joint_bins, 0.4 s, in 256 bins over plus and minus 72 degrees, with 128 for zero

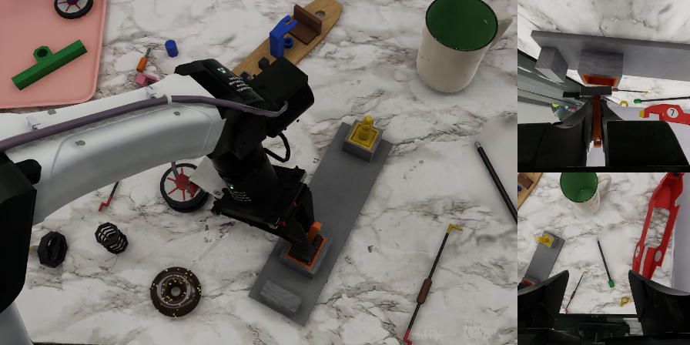R joints 3 65 74 -54 0 0, 290 -299 270, 71 2 -71, 2 -100 -1, 87. L joints -45 110 76 -56 24 -109, 192 -16 77, -28 -29 -92, 89 -43 -13, 10. Camera 1 -1 697, 41 6 -91, 4 -100 -5

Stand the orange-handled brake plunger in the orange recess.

128 128 128 128 128 128 255 128 130 129 128 126 128 0
